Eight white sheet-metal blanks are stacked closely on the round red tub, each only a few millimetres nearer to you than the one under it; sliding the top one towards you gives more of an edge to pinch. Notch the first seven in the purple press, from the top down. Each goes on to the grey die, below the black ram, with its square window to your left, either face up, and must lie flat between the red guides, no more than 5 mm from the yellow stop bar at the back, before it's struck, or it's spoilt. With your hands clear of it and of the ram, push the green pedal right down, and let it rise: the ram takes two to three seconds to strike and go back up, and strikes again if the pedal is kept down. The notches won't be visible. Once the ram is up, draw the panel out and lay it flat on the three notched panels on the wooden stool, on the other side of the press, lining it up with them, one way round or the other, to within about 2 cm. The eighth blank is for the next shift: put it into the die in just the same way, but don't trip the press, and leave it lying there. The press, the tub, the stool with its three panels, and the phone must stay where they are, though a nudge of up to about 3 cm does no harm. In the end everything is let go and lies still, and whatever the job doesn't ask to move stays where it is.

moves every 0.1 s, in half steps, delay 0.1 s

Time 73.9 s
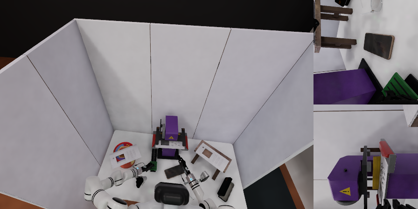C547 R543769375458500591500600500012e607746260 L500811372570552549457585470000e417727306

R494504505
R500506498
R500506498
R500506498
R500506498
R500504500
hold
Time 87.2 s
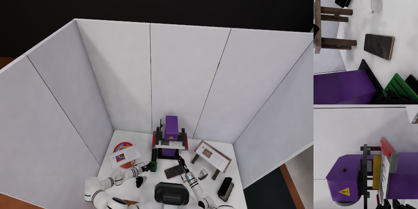C547 R542769376457500590500600500012e608746262 L500811372570552548457585470000e417728305

R500506500
R502506500
R502504500
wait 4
L500518500
L500534500
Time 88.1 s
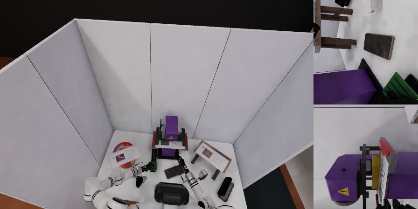C547 R542770376457500590500600500012e608746262 L499811373570552549457585470000e417728305

L506538497
L508534497
L502536496
L499534494
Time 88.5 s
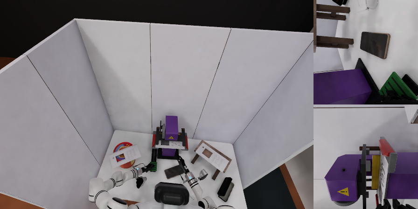C547 R542770376457500590500600500012e608746262 L500817373570551549458586471000e422732305

L500522496
L500512496
L500486496
L500464496
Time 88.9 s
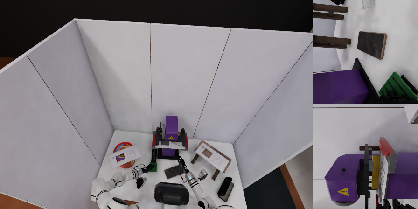C547 R542770376457500590500600500012e608746262 L500819373571551549458586471000e423734305

L487446493502494500519
L477438488504490500519
L457450470510478495515
L446462459515468493500
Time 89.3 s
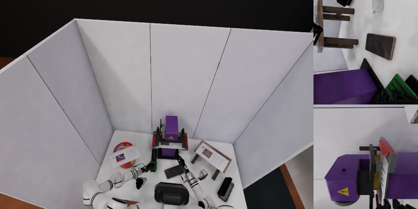C547 R542770376457500590500600500012e608746262 L499807371569549553460587472016e416730296

L422476441517456488500
L416464439523452484500
L399462443522450482500
L391454453524452482500
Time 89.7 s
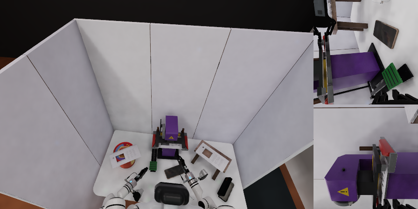C547 R542770376457500590500600500012e608746262 L481799358551531580477595478017e422736258

L384454460525452484500e591500390
L384454462525454484500e593502415
L388454462525456486500
L388454464523456486500
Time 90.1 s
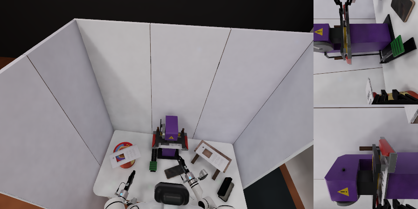C547 R542770376457500590500600500012e608746262 L461790352528513595491599489017e435737241

L408464486519464488500
L426472509513474493500
L456482528510486495500
L475490536504494498500
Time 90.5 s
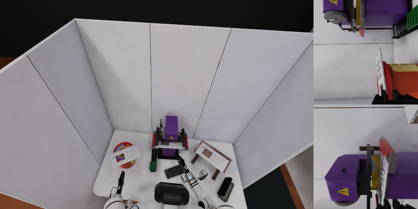C547 R542770376457500590500600500012e608746262 L442784351506500600499600500017e443739238

L492496525
L495498509
hold
hold
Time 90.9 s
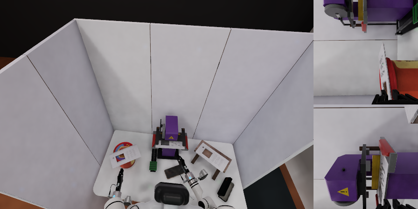C547 R542770376457500590500600500012e608746262 L442783354505500600500600500017e442740240

hold
hold
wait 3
R491500517 L508510519
R483500534 L517520537
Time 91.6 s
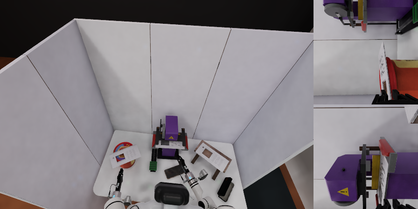C547 R542770377458501591501600499012e606747264 L442784355505500600500600500017e443741242

R472496551 L512518547502498500500
R467496559 L500512548
R470494549 L492506543
R475492534 L489504537
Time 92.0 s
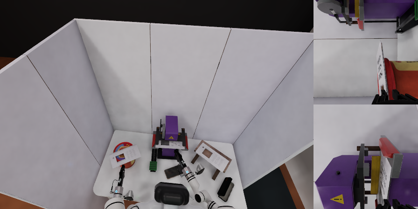C547 R538771386458501591501600499012e603749270 L443787363504499600500600501017e443745247

R482496526 L492510521
R484496524 L497516508
R487496515 L503510492e490500505
R493496507 L509506483e491494493
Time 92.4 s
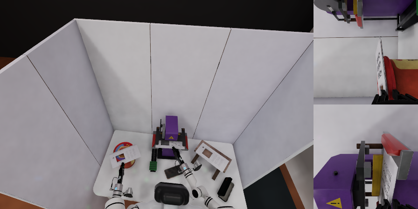C547 R535770391458501591500600499012e600750275 L441788367504498600500600502018e442746252

R496498502502500502488 L510506477
R498498502500500500488 L510506477
R495482486500498500495 L507500485498500500482
R496470472 L503492494498500500482
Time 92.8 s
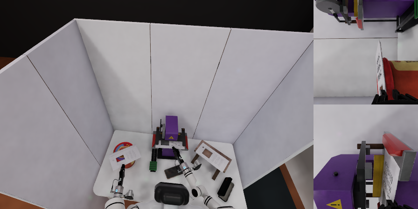C547 R535769391457501590500600499002e600750273 L443788363504498600500600502011e442745250

R512470453 L502496496498500500490
R529478437 L500502496
R531494443 L502498498e486492495
R524494458 L502496498e483490493
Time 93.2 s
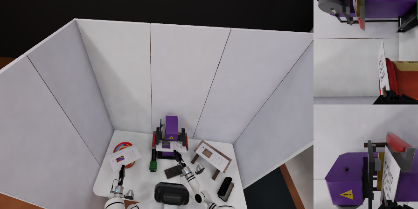C547 R537765382457501590500600499002e603749265 L443786363504498600500600502002e441745248

R512492479
R503494494
R498492500
R498492500
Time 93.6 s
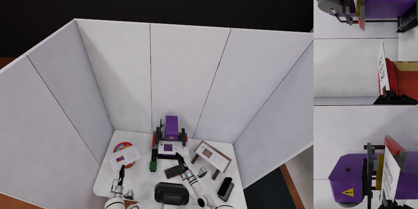C547 R540765378457501590500600499002e606747261 L443786363504499600500600501002e440744248

R496492500
R496492500
R498494500
hold
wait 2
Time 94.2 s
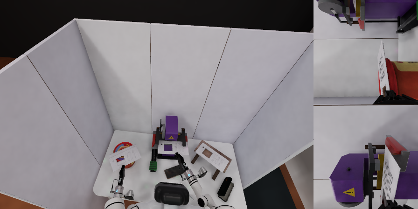C547 R540764378457501590500600499002e605747260 L443786363504499600500600501002e440743247

hold
R524500494500508500499 L502478500
R549500488500516500499 L506456499500502500499
R590504478500528500499 L530432501498506500499
R616502470500536500499 L553420503498510500499
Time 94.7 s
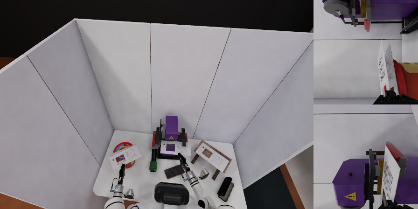C547 R546764376464500593500600500002e604746256 L445779363505499600500600501002e439741244

R635504464498540500499 L589424506500518500499
R639504463498542500499 L609442508498522502499
R641510461500542500499 L625470511498524500499
R637514462500542502499 L631490510500524500499
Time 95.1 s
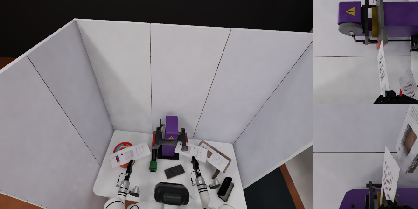C547 R573764369491500600500600500002e600743242 L464765365518499598500600501002e439737239

R625532465498540500499e457496466 L638504512498526500499
R616544468498536500499e460504483 L640496516502528498499
R580544475498524500499 L640496516502528500499e528536542
R553532483500516500499 L640498514500526500499e534536543
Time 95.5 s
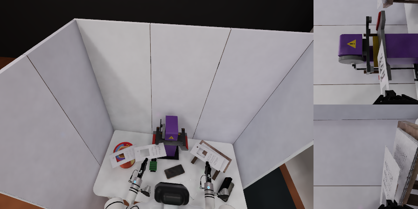C547 R599771362519500598500600500002e593743236 L495765367538500592500600500002e442743246

R524516494500508500499 L630498515500524502499
R508504499 L624498513500524500499
L591496510502518500499
L565496506502512498499
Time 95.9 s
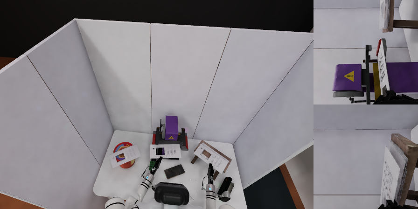C547 R602773361522500597500600500002e592743236 L516765369551500586500600500002e446749254

L530500503
Re510498503 L512498501
Re510498503
hold
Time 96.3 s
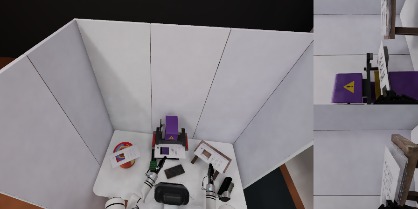C547 R602773361523500597500600500002e593743237 L522765370554499584500600500002e448750257

hold
hold
hold
hold
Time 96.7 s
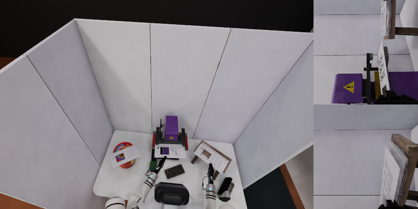C547 R602773361523500597500600500002e593743237 L522765370554499584500600500002e448750257

hold
hold
R500510502 L501512516
R502520504 L503524532500504500499
